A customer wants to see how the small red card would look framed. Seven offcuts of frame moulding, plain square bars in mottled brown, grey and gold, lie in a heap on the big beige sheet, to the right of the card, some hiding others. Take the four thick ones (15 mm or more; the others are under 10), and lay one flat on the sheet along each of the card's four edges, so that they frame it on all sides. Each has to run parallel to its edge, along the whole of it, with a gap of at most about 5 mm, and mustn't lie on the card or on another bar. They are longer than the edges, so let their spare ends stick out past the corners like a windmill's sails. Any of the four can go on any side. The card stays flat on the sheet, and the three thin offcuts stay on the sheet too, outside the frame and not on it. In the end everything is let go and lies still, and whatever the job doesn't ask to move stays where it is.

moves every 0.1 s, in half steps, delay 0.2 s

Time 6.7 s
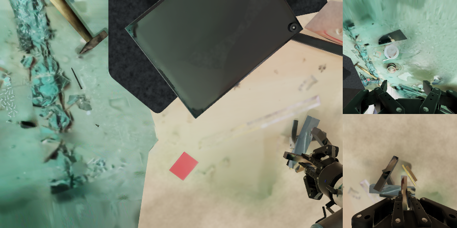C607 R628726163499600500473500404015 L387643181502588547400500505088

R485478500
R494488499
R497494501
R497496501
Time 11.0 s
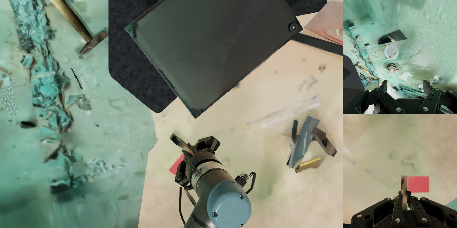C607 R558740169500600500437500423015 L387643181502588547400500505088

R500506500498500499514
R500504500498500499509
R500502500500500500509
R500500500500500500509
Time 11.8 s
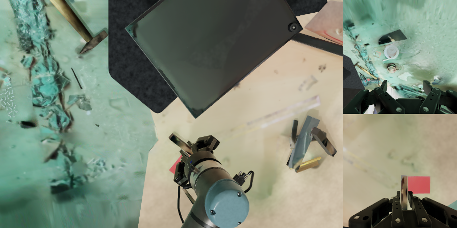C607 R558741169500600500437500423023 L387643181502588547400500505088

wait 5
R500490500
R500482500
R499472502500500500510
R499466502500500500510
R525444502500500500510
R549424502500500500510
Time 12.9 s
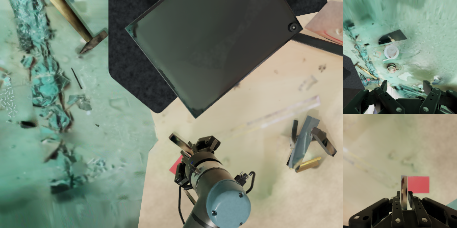C607 R558740169500600499437499423023 L387643181502588547400500505088

R549434502
R539450500
R524470500
R511484500
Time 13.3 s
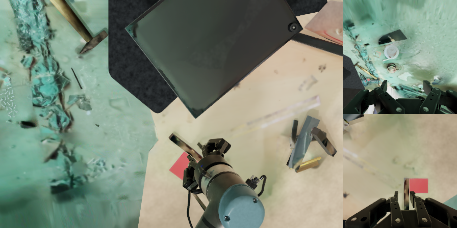C607 R562733169500600499437499423033 L387643181502588547400500505088

R506492501
R502496501
hold
hold
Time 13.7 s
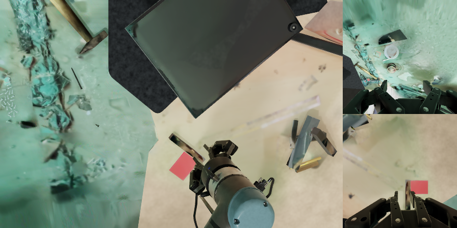C607 R565730169500600499437499423033 L387643181502588547400500505088

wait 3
R514498508501500503500
R556490526499500508500
R623482549498500521500
R703472566497500532500
R781468565501502542500
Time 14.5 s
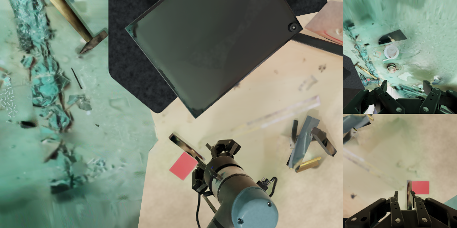C607 R567729170499600499437499423033 L387643181502588547400500505088

R741474547504502537500
R784476523511504540500
R713484507511504529500
R752486482517506531500
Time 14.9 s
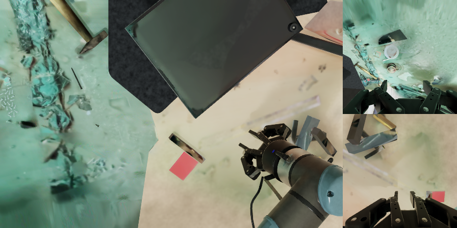C607 R594726178485599499437489423033 L387643181502588547400500505088

R771488458521506531500
R721492458519506526500
R716496445521506522500
R669498447519506517500
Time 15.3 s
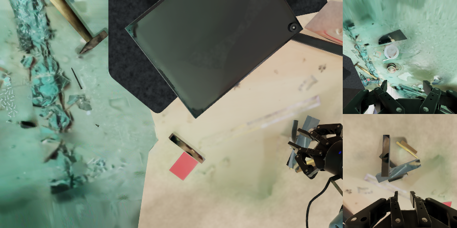C607 R624724177472596505437486423033 L387643181502588547400500505088

R618500459512504512500
R574500471508502508500
R539502484505502504500
R518502493
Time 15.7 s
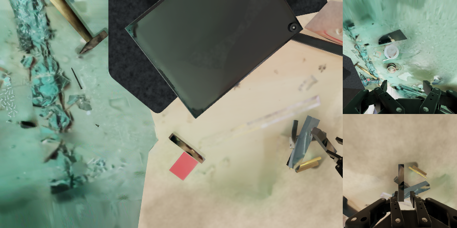C607 R645723172465593513437487424033 L387643181502588547400500505088

R508502497
R503502497
hold
hold
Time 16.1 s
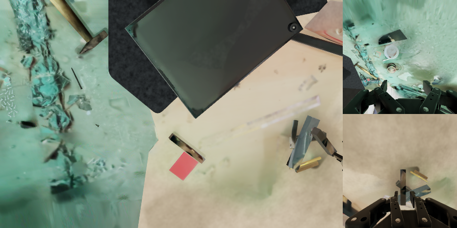C607 R649723170464592515436487424033 L387643181502588547400500505088

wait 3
R498510499
R498518499
R496528498
R496534498
R494538498
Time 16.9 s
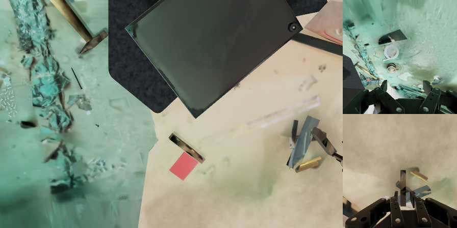C607 R649724170464592515436487424033 L387643181502588547400500505088

R492538499
R491540500
R488538503
R487538505
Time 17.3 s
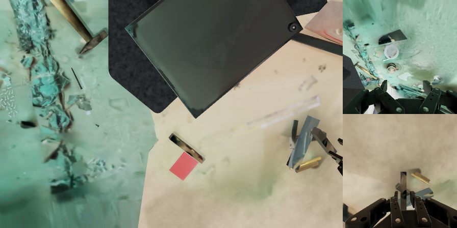C607 R648728170464592515436487424033 L387643181502588547400500505088

R486538507
R487534505
R489528506
R492520503
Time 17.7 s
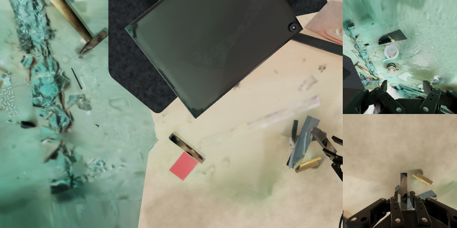C607 R647733170464592515436487424033 L387643181502588547400500505088

R494514504
R495510502
R497506501
R497504501500500500466
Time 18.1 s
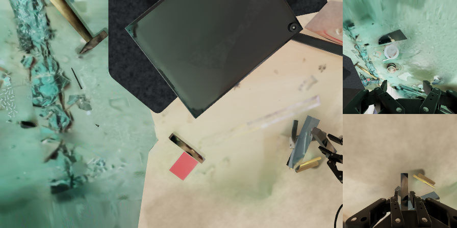C607 R646736171464592515436487424033 L387643181502588547400500505088

R497502501500500500466
R499502502500500500466
R500500500
R500500500500500500478
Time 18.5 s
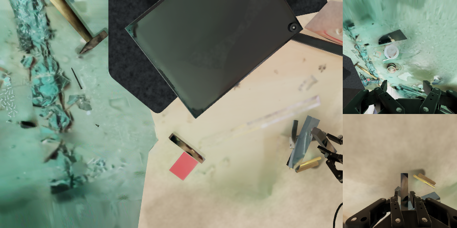C607 R646736171464592515436487424027 L387643181502588547400500505088

R500500500500500500482
R500500500500500500482
R500500500500500500482
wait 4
R500492500
R500486500
R500466500
R500446500
R502430501
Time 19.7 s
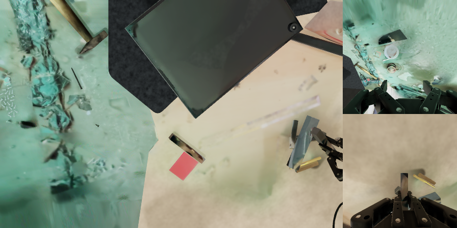C607 R645736171463592515436487424018 L387643181502588547400500505088

R502422501
R486422498
R471426496
R471444496
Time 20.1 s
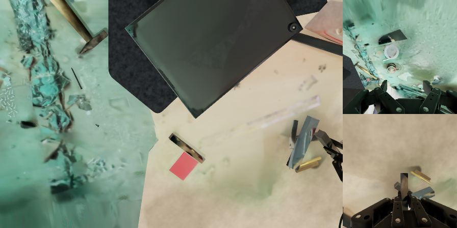C607 R645729171463592515436487424018 L387643181502588547400500505088

R477462497
R484478497
R492488499
R496494498
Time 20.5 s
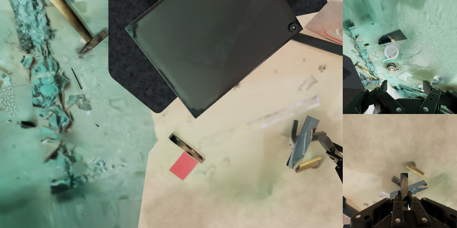C607 R642722170463592515436487424018 L387643181502588547400500505088

hold
hold
R504504502
R504504502
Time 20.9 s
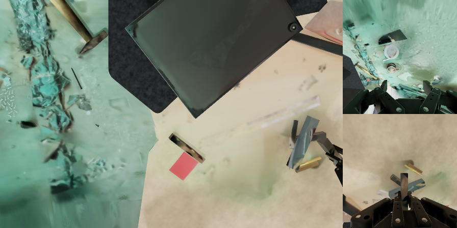C607 R641721170464592515436487424018 L387643181502588547400500505088

R504504502
R504504502
hold
hold
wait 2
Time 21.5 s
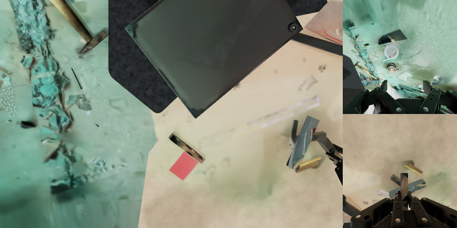C607 R642721170464592515436487424018 L387643181502588547400500505088

hold
R484498502
R444496508495498496490
R383492513489496491490
R314492513483494484490
R250498503479494478490
R289500498483494479490
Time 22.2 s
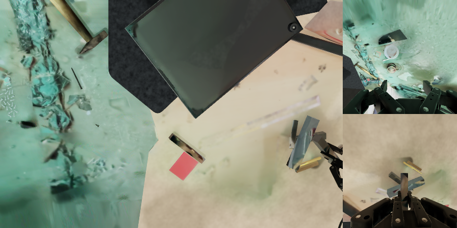C607 R636721171465593513437487424018 L387643181502588547400500505088

R260510477482494475490
R238524450485496469490
R288522452487496475490
R270536427489498469490
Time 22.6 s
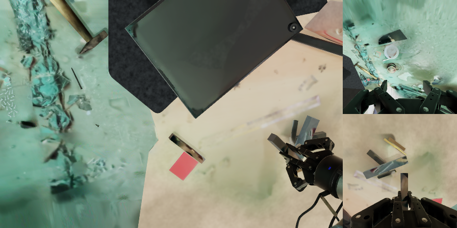C607 R608721172473596505437486423018 L387643181502588547400500505088

R271550405492498468490
R320542418496498474490
R323552401499498473490
R343558395500498474490
